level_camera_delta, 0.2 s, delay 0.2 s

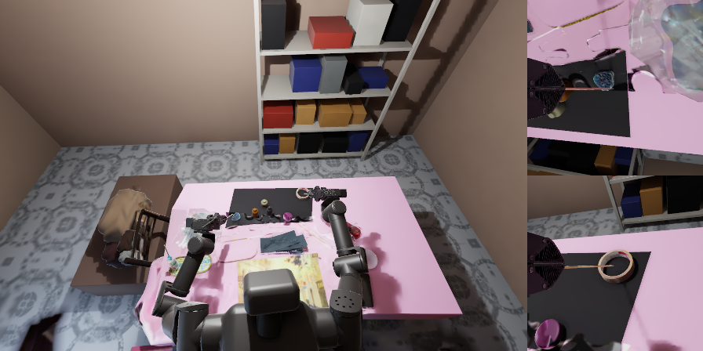R 265 1167 774, -23 79 56, 1 58 -81, 2. L -242 1164 613, 22 80 56, 1 -58 82, 2. Camera 1385, -1 78 62, 100 2 0

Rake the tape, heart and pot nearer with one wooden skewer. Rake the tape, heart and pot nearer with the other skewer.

R504512432499500500498 L509488429523521529498
